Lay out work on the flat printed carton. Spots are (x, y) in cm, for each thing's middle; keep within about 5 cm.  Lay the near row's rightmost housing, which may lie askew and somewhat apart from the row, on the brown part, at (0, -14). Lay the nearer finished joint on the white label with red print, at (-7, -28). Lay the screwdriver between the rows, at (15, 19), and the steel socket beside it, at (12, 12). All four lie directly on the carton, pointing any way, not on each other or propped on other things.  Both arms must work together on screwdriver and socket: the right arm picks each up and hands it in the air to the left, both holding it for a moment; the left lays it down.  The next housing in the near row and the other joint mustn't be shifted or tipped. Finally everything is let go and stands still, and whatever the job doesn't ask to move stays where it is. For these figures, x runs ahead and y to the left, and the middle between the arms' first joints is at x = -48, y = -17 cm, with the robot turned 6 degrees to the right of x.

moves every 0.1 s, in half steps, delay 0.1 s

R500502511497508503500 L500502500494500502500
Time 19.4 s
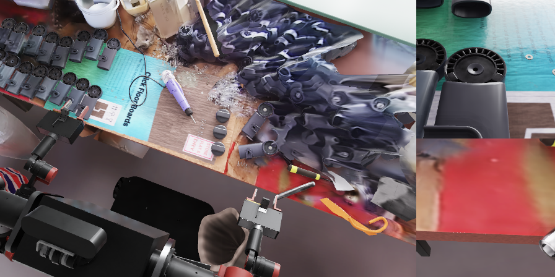C575 R560797273530562573594495466070e528778155 L374795363532536588594499466071e326784232

R502498523496514506500 L500500500491500503500
R504496528496516508500 L501500502489500504500
R505496530496516508500 L501500502489500504500
R503498531496516508500 L501500502491500503500
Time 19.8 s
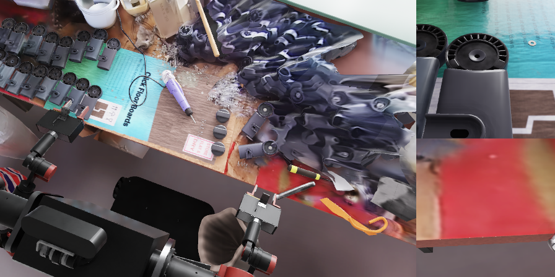C575 R560798277534566567590498457070e525785168 L373796363530544584594499467071e325786237

R504496528496518506500 L500500500491500503500
R506496528496518506500 L500500500488500502500e483508542
R504496528496516508500 L501500502488500502500e483508547
R502496529496516508500 L501500502489500504500
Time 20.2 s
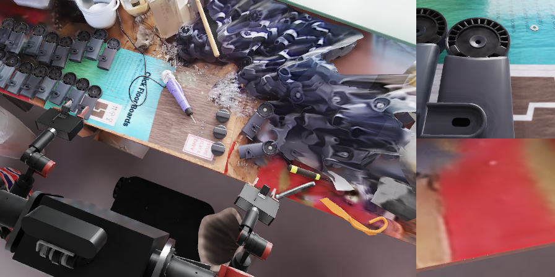C575 R560799282538570560585500447070e521791184 L373797363529551581594499467071e323788244

R504496528496516508500 L500500500489500504500
R503498526496516508500 L501498502491500503500
R503498526496518506500 L501500502491500503500
R502496529496518506500 L501500502489500504500
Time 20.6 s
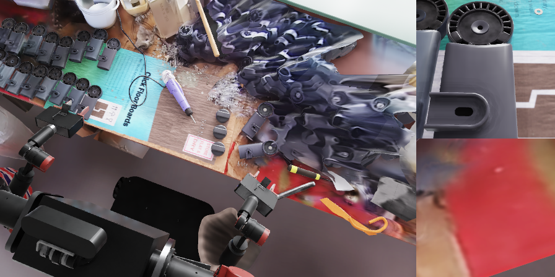C575 R561799289541575552576503435070e517793202 L373798363526561575595500467071e323790255

R502496529496516508500 L503500501489500504500
R503496526496516508500 L501498504490500502500
R503498526496516508500 L501500502488500502500e498500547
R503498526496516508500 L503500501489502504500
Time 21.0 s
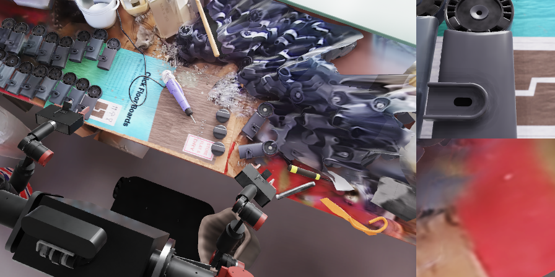C575 R561800294542579543567505426070e515791216 L373798363524568569595500468071e324791264

R501498527496516508500 L503500501491502503500
R503496526496516508500 L503498501490500502500
R503496526496518508500 L501500502488500502500
R502498529495518508500 L501500504489500504500
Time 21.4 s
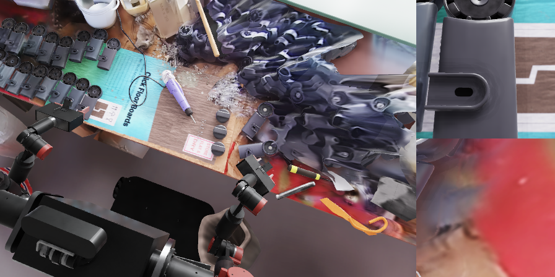C575 R561801300542583535557506418070e514788227 L373799363522575563594499467071e325790274

R501498527494516506500 L503500501491500503500
R503496525496516506500 L503500501491500503500
R501496527496516508500 L503500501489500504500
R502498529496516508500 L501500502488500502500
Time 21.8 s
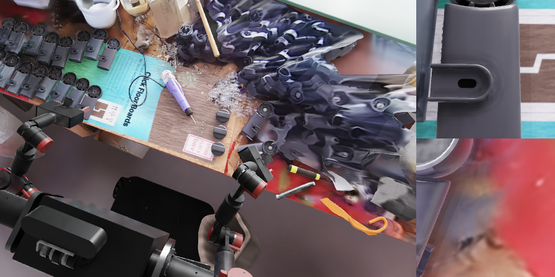C575 R561801306542587526546505411070e513784238 L372800363519581556595500467071e327789283

R503500525496516508500 L501500502490500502500
R503496525496516508500 L503500501491500503500e527496527
R503498525496514508500 L503500501491500503500e528496526
R501496515498508505500 L504500501494500500500
